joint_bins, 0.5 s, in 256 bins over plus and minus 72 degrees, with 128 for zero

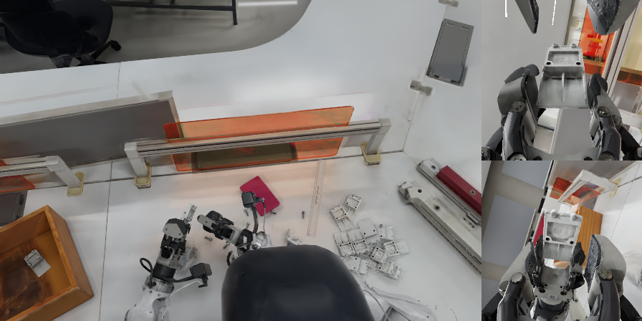R joints -54 -65 30 -100 13 4 0, 443 119 289, 57 82 2, 33 -21 -92, 54. L joints 102 -78 -87 -106 158 19 23, 436 180 279, 86 -43 26, 19 -20 -96, 49. Camera 59 38 1257, 50 -3 -87, -10 -99 -2

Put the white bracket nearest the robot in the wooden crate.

149 135 103 127 40 139 122 33 128 128 128 128 128 128 128 9
